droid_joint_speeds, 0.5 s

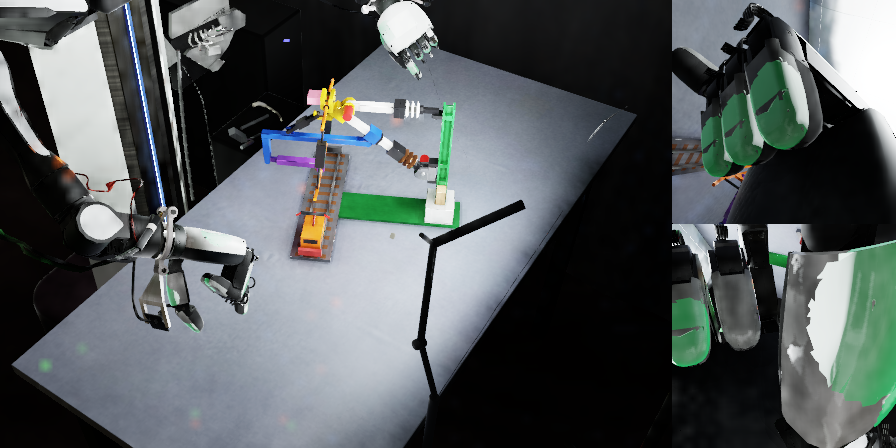R joints -45 -38 77 -64 52 -36, 442 -352 134, 0 1 -100, -50 -87 -1, 50, tips 32 110 75, 34 35 80, 22 75 8, 38 73 -4, 53 71 -16. L joints 90 -23 44 -13 -63 73, 353 370 136, 0 0 -100, 87 -50 0, 24, tips 27 -98 79, 26 -48 80, 19 -74 16, 36 -73 4, 52 -73 -7. Camera 999 -866 1044, -40 59 -70, 83 56 0

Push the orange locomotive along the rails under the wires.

done
